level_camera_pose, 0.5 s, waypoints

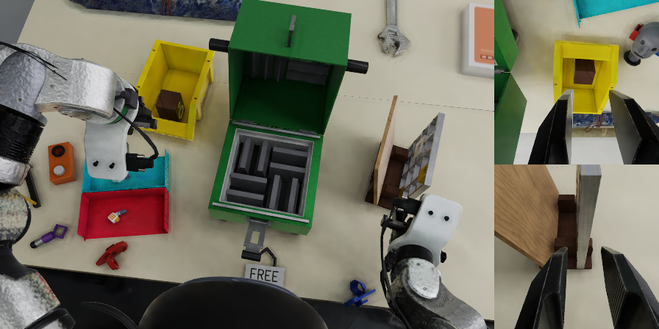R 259 589 181, 31 50 81, 93 0 -36, 22. L -164 492 285, 3 94 33, -99 -1 12, 24. Camera 683, 0 92 40, 100 0 0
R565647295531550581593500464022 L459623321503594533401499512024

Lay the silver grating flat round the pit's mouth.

R568652303531550581593500465028 L459623321503594533401499512025
